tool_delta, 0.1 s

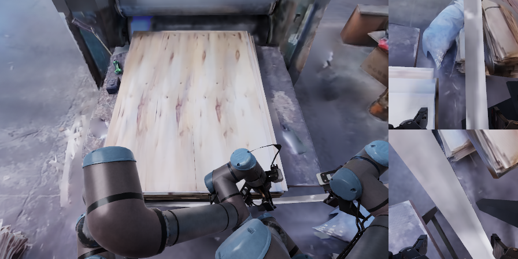R 512 828 263, -1 100 -3, -49 -3 -87, 87. L 311 894 264, 52 84 -17, -7 -16 -98, 88. Camera 1016, -1 83 56, 100 1 0

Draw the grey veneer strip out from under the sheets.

R500500500500500500460 L500500500500500500496
